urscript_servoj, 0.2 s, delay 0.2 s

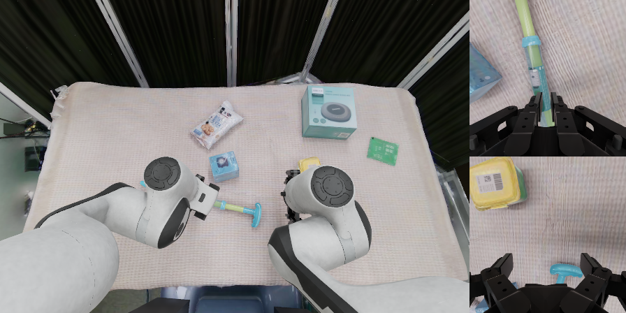R joints 47 -8 -34 -156 -13 157 65, 421 -141 135, 15 2 -99, -99 -7 -15, 85. L joints 6 3 -22 -155 0 162 51, 411 135 79, 6 -4 -100, -93 36 -7, 12. Camera 254 2 867, 36 3 -93, 7 -100 0
servoj([0.8121, -0.1347, -0.5932, -2.7234, -0.2279, 2.7473, 1.1384]) # right
rq_move(0) # right
servoj([0.1118, 0.0590, -0.3766, -2.6977, 0.0013, 2.8241, 0.8964]) # left
rq_move(218) # left

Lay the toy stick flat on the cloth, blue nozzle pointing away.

servoj([0.7925, -0.1318, -0.5815, -2.7228, -0.2284, 2.7575, 1.1294]) # right
servoj([0.0292, 0.2110, -0.3090, -2.5726, 0.1937, 2.7749, 0.5188]) # left
rq_move(98) # left
